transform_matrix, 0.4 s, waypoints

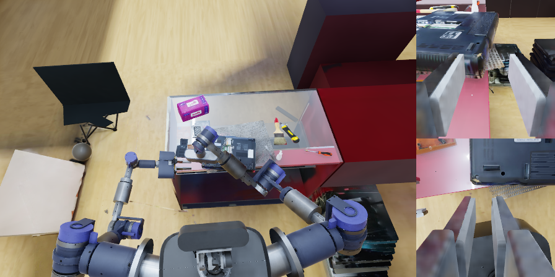R 484 6 132, 24 -6 -97, -19 -98 1, 11. L 506 89 63, -3 -98 -18, -100 4 -1, 30. Camera -119 6 1342, 53 -2 -85, -8 -100 -2
right matrix: 0.951 -0.190 0.242 0.484 -0.182 -0.982 -0.056 0.006 0.248 0.009 -0.969 0.132; gripper: 0.011
left matrix: -0.012 -0.999 -0.035 0.506 -0.175 0.036 -0.984 0.089 0.985 -0.006 -0.175 0.063; gripper: 0.030

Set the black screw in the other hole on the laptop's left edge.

right matrix: 0.951 -0.189 0.243 0.482 -0.181 -0.982 -0.055 0.006 0.249 0.008 -0.968 0.136
left matrix: -0.012 -0.999 -0.034 0.506 -0.175 0.036 -0.984 0.091 0.984 -0.006 -0.175 0.064
